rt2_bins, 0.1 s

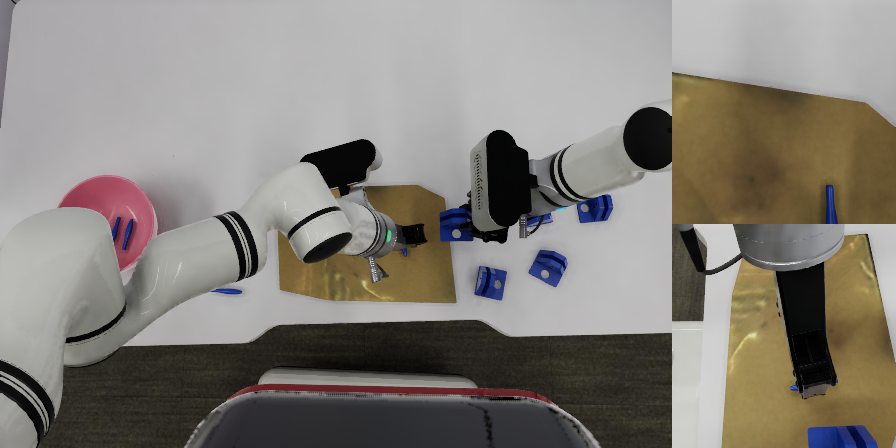R 314 -134 102, 0 35 -94, 100 1 0, 19. L 289 -48 42, 10 -32 -94, 16 -93 34, 17. Camera 143 7 861, 21 5 -98, 1 -100 -5

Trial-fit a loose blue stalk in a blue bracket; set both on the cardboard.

0 128 135 120 128 128 128 255 125 136 137 130 132 138 189
